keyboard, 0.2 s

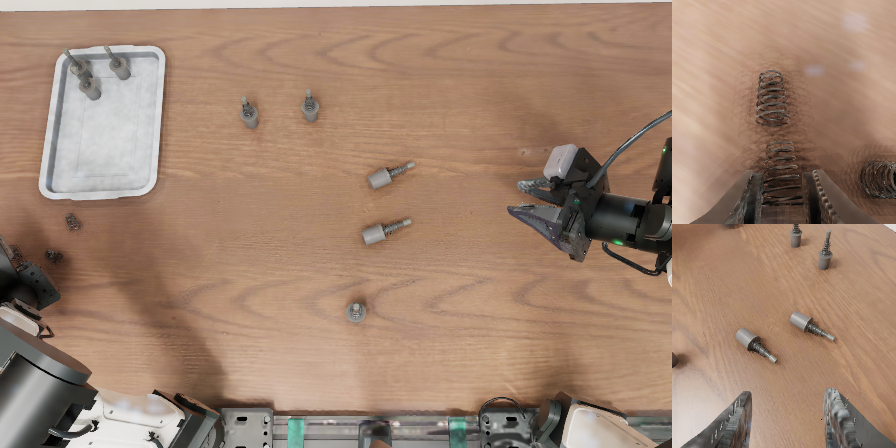R 225 677 260, -76 51 41, 48 2 87, 36. L -520 868 210, -36 73 58, 85 1 52, 17. Camera 888, -2 95 32, 100 2 0

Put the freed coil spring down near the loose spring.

R> x1 L> x11
